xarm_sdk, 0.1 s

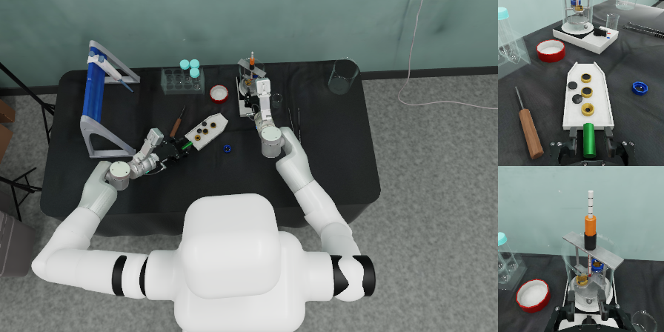R 633 -35 137, 92 20 -34, 20 -98 -3, 29. L 469 220 41, 60 -67 -42, -74 -67 1, 35. Camera -42 -16 1229, 34 0 -94, 0 -100 0
right.set_servo_cartesian([633.2, -34.6, 137.3, -175.4, -70.3, 7.2])
right.set_gripper_position(347)
left.set_servo_cartesian([469.3, 220.3, 41.2, 179.0, -65.0, -47.1])
left.set_gripper_position(426)

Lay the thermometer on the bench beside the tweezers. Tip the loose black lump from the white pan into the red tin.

right.set_servo_cartesian([642.7, -37.5, 180.6, -175.5, -78.7, 10.8])
right.set_gripper_position(431)
left.set_servo_cartesian([469.3, 220.4, 41.2, 179.0, -65.0, -47.1])
left.set_gripper_position(436)
